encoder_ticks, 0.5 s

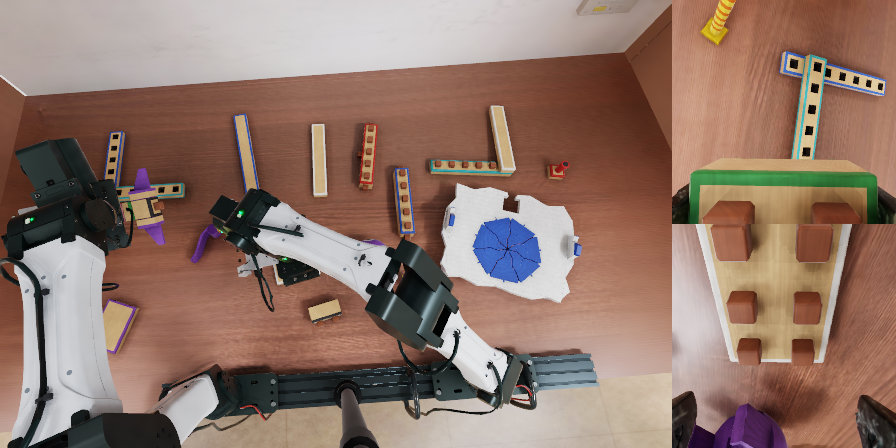R joints 56 135 119 -84 11 -43, 255 81 67, 5 -26 -96, 98 18 0, 77. L joints 20 80 70 -49 -19 -79, 309 417 210, 35 47 -81, 88 12 45, 63. Camera 72 31 786, 32 -2 -95, -7 -100 0
2684,3588,3401,1092,2169,1561,77,2272,2954,2848,1489,1837,1151,63

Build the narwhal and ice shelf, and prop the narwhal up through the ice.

2686,3578,3399,1091,2169,1557,78,2345,3201,2815,1554,1721,1144,22
